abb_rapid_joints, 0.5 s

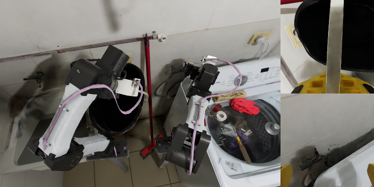R joints -29 57 32 5 -7 2, 311 -328 211, 87 -35 -35, -40 -91 -7, 93. L joints -40 66 96 -96 -15 67, 172 90 328, 48 -5 -88, -85 22 -47, 5. Camera -181 6 864, 50 -2 -87, -9 -100 -2
T_ROB_R: MoveAbsJ [-29.5,56.6,31.7,4.6,-6.6,1.6], vmax, fine, tool0;
T_ROB_R: g_MoveTo 93.3;
T_ROB_L: MoveAbsJ [-40.0,65.6,96.3,-96.4,-15.4,66.6], vmax, fine, tool0;
T_ROB_L: g_MoveTo 5.0;

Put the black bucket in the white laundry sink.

T_ROB_R: g_MoveTo 94.4;
T_ROB_L: MoveAbsJ [-42.1,63.5,101.4,-93.9,-18.7,65.2], vmax, fine, tool0;
T_ROB_L: g_MoveTo 0.0;
